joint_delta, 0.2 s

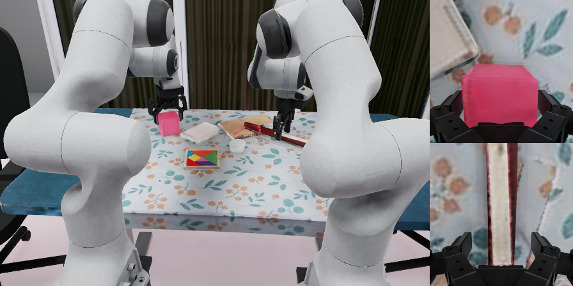R joints 24 48 -21 -91 22 135 68, 689 -174 26, 0 0 -100, -88 47 0, 70. L joints -4 46 6 -86 -5 131 112, 712 261 49, -1 1 -100, -44 90 1, 85. Camera -532 -42 643, 87 9 -48, 10 -100 -1

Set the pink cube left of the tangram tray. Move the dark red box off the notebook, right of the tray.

R499501500503503495499499 L504506496512495496504501
